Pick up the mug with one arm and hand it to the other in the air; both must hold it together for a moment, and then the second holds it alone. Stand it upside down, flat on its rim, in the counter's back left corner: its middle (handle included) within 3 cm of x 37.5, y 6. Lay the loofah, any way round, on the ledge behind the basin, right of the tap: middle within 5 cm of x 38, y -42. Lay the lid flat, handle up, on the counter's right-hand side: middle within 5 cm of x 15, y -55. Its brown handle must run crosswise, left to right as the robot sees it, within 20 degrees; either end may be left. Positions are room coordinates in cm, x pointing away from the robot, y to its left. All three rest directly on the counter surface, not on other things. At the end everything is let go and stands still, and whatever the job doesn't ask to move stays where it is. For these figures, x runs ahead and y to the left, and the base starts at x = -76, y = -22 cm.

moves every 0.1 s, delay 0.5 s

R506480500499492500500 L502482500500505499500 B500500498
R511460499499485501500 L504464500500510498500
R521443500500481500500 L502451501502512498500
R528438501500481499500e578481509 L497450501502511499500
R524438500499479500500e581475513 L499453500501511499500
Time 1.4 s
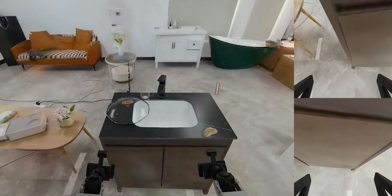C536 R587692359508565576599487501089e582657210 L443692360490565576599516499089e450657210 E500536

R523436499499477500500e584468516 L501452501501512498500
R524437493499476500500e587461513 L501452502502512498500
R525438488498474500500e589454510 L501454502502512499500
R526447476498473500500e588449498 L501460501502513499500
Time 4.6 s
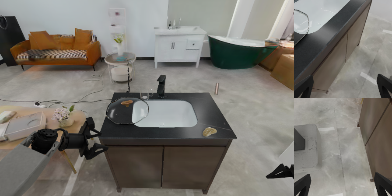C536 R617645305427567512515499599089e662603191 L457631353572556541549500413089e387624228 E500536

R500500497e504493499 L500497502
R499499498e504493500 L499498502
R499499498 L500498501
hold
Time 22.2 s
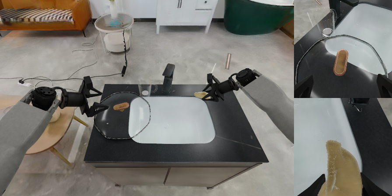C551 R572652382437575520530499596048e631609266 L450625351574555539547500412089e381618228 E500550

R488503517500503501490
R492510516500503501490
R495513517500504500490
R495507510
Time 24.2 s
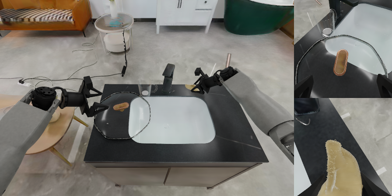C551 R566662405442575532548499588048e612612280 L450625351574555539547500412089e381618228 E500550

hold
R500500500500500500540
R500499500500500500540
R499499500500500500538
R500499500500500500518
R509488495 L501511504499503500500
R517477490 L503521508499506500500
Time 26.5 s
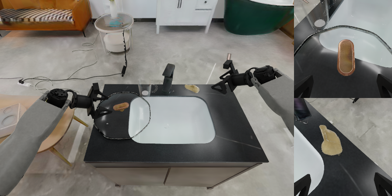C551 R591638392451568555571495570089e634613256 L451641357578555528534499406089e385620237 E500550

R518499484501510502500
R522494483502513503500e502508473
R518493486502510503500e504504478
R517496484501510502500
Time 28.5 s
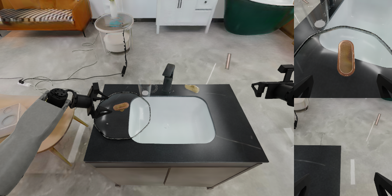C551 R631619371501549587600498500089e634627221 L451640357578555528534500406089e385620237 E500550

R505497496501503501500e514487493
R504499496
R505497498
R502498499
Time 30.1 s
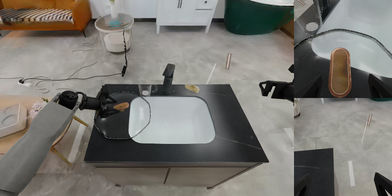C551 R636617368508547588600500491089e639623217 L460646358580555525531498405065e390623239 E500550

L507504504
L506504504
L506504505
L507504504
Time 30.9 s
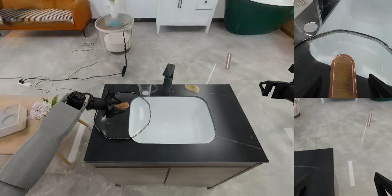C551 R636616368508547588600500491089e639623217 L466650361579555526532499405065e394626242 E500550

L500499501501500500466
L501501500500500500466
L500500501500500500466
hold
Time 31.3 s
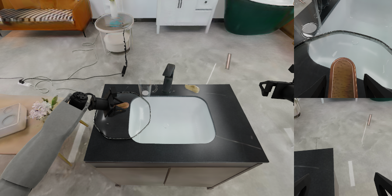C551 R636616368508547588600500491089e639623217 L467651361579555526532499405043e395626243 E500550

hold
hold
hold
L499491495
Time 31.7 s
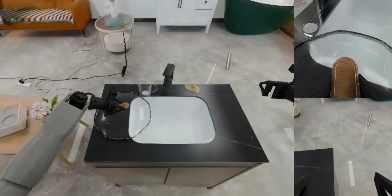C551 R636616368508547588600500491089e639623217 L467651362579555526532499405034e395626242 E500550

L498482490
L499474479
L502464471
L511464473502502498490
L523468478503503497490
L525475484502503498490
L531480484501504497490
L535481485502505497490
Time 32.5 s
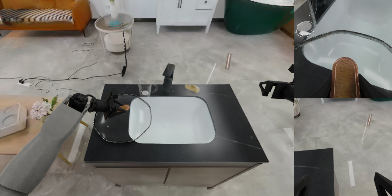C551 R636616368508547588600500491089e639623217 L468649356578557525533497405034e393626239 E500550

L538481486502505497490
L525482492502503497490
L526482497503503497490
L530482502503503498490
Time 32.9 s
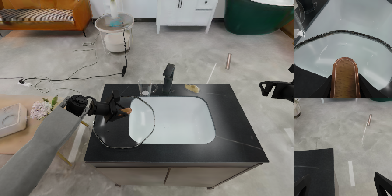C551 R636616368508547588600500491089e639623217 L475643346578558523530498404034e391626235 E500550

L539482501503503498490
L531479501503503496490
L530478501503504496490
L531482503502504498490
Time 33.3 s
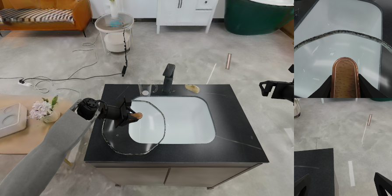C551 R636616368508547588600500491089e639623217 L486642341580558519525497403034e394628236 E500550

L538483503502504498490
L528480504503503496490
L531479502502503496490
L533483502502503497490
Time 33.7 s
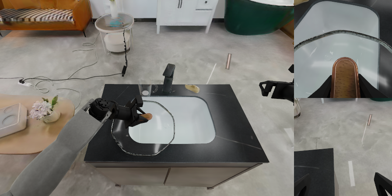C551 R636616368508547588600500491089e639623217 L497642339580557517522497402034e399631239 E500550

L539484502502504498490
L530480502503503496490
L529479503502503496490
L532482505502503497490
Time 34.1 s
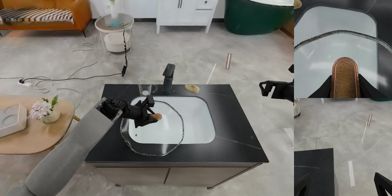C551 R636616368508547588600500491089e639623217 L507642339580558514518498402034e405633244 E500550

L539484506502503498490
L531480503502503496490
L531478504502503496490
L532482507502502497490
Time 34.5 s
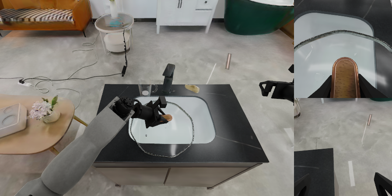C551 R636616368508547588600500490089e639623217 L519643338581558511515498401034e412635248 E500550

L539483509502502498490
L531479505502503496490
L531478504502503496490
L533481506502502496490
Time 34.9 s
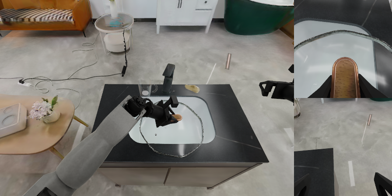C551 R636616368508547588600500491089e639623217 L530643339581558509512498401034e420636253 E500550

L540483508502502497490
L531481504502503496490
L532478503502503496490
L534479507502503497490
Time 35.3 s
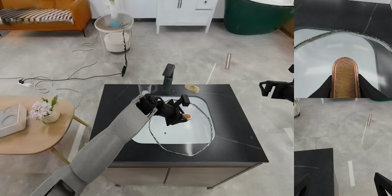C551 R636616368508547588600500491089e639623217 L542643340581558507510498401034e428637258 E500550

L540482509502502497490
L531479504502502496490
L532477503502503496490
L535481505502503497490
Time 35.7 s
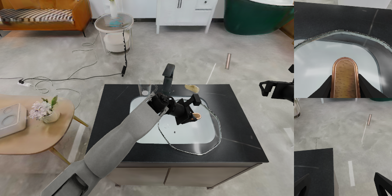C551 R636616368508547588600500491089e639623217 L553643341581558506508498400034e436637262 E500550

L542482508502503497490
L532477504502503495490
L533475503502503495490
L535478505502503496490
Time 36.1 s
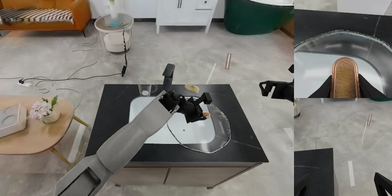C551 R636616368508547588600500491089e639623217 L564643342581558505507498400034e445636266 E500550

L542481507502503497490
L532478504502503496490
L534476503502503495490
L537481505502502496490
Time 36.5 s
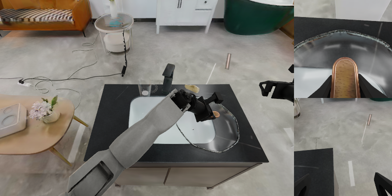C551 R636616368508547588600500491089e639623217 L575644344581558503504498400034e454635269 E500550

L537485506501502497490
L530491501501503496490e518488512
L522494499501503495490e509491509
L513498503501501497490
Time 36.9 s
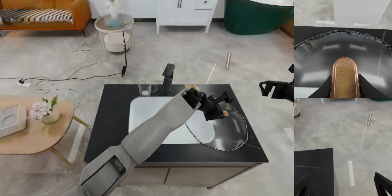C551 R636616368508547588600500491089e639623217 L587644345581558501502499400034e464632273 E500550

L508500507502499497490
L508496505502500497490
L507496501
L506497500
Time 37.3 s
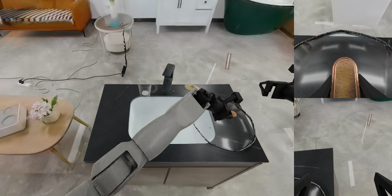C551 R636616368508547588600500491089e639623217 L597647345581558499500498400034e471630275 E500550

L505500500e498495506
L504502500e497495506
L502503502
L500506502
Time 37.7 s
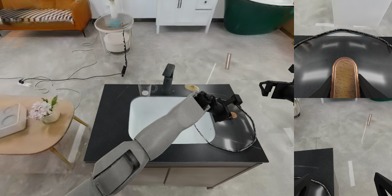C551 R636616368508547588600500491089e639623217 L599651347582557500500500400034e472629276 E500550

L500504501
L500503501
L499503501
L499502501
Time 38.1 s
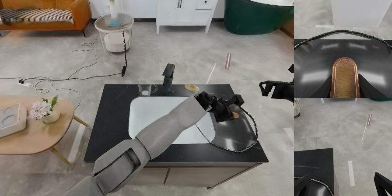C551 R636616368508547588600500491089e639623217 L601651347583556500500500400034e472628277 E500550

L499503501
L499503501
L499502501
L499502501
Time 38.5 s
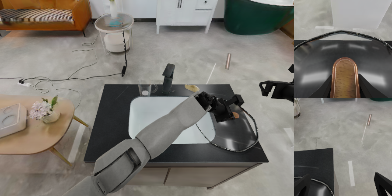C551 R636616368508547588600500491089e639623217 L601651347584555500499500400034e473628277 E500550

L499502501
L499502501
hold
L499501501500500500540
L499500500500500500540
L499500500500500500540
L500497498499501500532
L481484498499501500517
L462473499499500499508
L456472501e455501505
L454483508500498501500e458499505
L458488505500498503500
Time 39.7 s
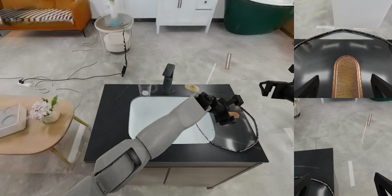C551 R636616368508547588600500491089e639623217 L601652347584555501500501400077e472628277 E500550

L477490502
L479488502500499501500
L474487500500498502500
L465485501500497502500
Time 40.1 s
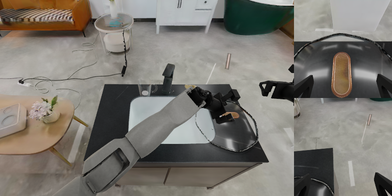C551 R636616368508547588600500491089e639623217 L590642346585553500499500400089e463629278 E500550

L472493505
L472496505499497502500
L470494502498498503500
L465489501498498502500
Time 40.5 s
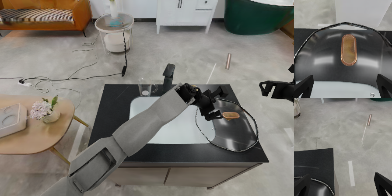C551 R636616368508547588600500491089e639623216 L580638348583556502502500400089e453628278 E500550

L476490503
L474492503500497502500
L469491503499496503500
L464487503499497503500
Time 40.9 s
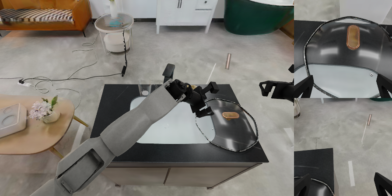C551 R636616368508547588600500491089e639623217 L568635350581559506507500400089e444628278 E500550

L474493504
L474494504500497502500
L471490503500497502500
L465486502499497502500e469488500
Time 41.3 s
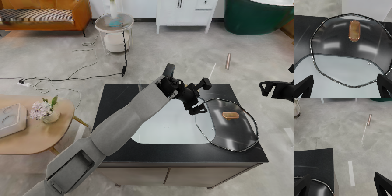C551 R636616368508547588600500491089e639623217 L558631351579560508510500400089e437627277 E500550

L476490502e476488502
L471492507500497503500
L468489508501496503500
L464487505500496503500
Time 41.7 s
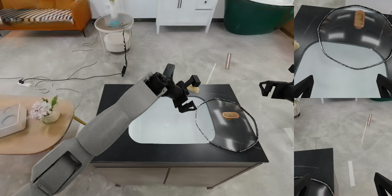C551 R636616368508547588600500491089e639623217 L546627353577563511515500401089e427624276 E500550

L477490502
L475492503499498502500
L470489503499497502500e474484499
L463486504499496502500e468480498
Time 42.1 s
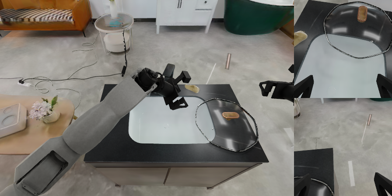C551 R636616368508547588600500491089e639623217 L536625354575565513518499402089e420621276 E500550

L472488506501497502500
L471492511501497503500
L470494511500497503500
L470494509499497502500
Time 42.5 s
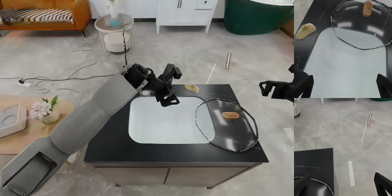C551 R636616368508547588600500491089e639623217 L526621354573567514521497402089e412617275 E500550

L472501516500497502500
L471508525500496502500e484482503
L475510526500497502500e487482506
L476510527500498502500
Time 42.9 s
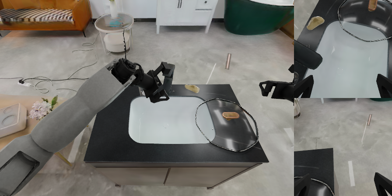C551 R636616368508547588600500491089e639623217 L514617357570569518525499403089e403612274 E500550

L476509530500498502500
L478512530500497502500
L487508517
L488508516
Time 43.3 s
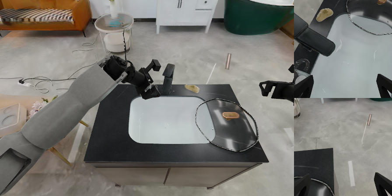C551 R636616368508547588600500491089e639623217 L506620363568571520529499404089e400609274 E500550

L485511521499499501500e499490508
L480513527e500489509
L485505520
L490501516501499500500
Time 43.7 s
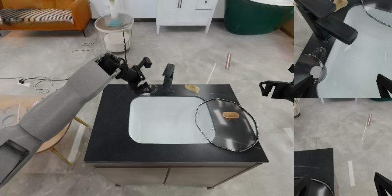C551 R636616368508547588600500491089e639623217 L496624375565573523533500406089e398605277 E500550

L491504514
L491504513500499500500
L493504511
L496503507
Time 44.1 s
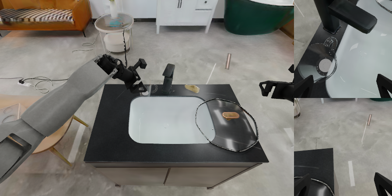C551 R636616368508547588600500491089e639623217 L490631382563574523535499406089e398603279 E500550

L498502506500500501500
L498500506
L498500506
L498500506
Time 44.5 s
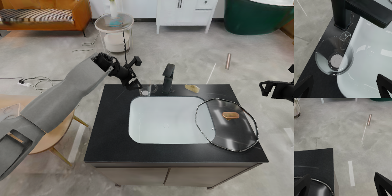C551 R636616368508547588600500491089e639623217 L485632388562574525537500407089e399602280 E500550

L497501505e499493504
L499500502e498494503
L500497502
L500495502
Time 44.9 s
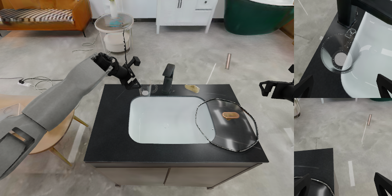C551 R636616368508547588600500491089e639623217 L483634391562575525537500407089e400601281 E500550

L500495502
L500496501
L500496501
L500497501
